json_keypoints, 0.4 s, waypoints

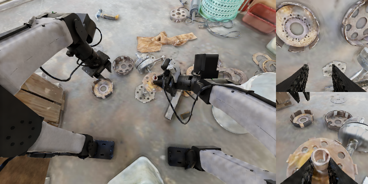R 295 -52 119, 29 83 -47, 93 -37 -8, 23. L 313 176 120, 4 -20 -98, 81 -57 15, 38. Camera 57 -4 554, 38 6 -92, 8 -100 -3
{"right": {"points": [260.3, -151.9, 175.7, 274.7, -44.1, 120.6, 314.8, -60.0, 117.0]}, "left": {"points": [308.1, 199.4, 237.5, 336.4, 159.4, 124.1, 289.0, 192.5, 115.7]}}

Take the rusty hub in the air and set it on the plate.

{"right": {"points": [245.0, -98.2, 167.8, 284.0, 2.2, 113.9, 301.8, -6.8, 113.7]}, "left": {"points": [300.8, 186.4, 253.6, 311.6, 145.3, 137.6, 260.6, 174.7, 137.3]}}
